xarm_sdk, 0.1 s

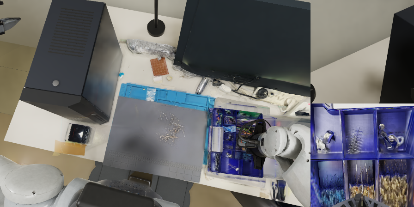R 270 -364 148, 0 1 -100, 100 9 0, 1. L 456 498 370, 71 -41 -57, -51 -86 -1, 80. Camera 160 -43 910, 23 6 -97, 24 -97 0
right.set_servo_cartesian([269.8, -364.2, 148.4, 179.8, -0.3, 95.0])
right.set_gripper_position(9)
left.set_servo_cartesian([456.4, 497.8, 370.0, -179.4, -55.2, -31.0])
left.set_gripper_position(850)

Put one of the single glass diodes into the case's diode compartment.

right.set_servo_cartesian([273.7, -379.4, 148.5, 179.6, -0.3, 94.8])
right.set_gripper_position(0)
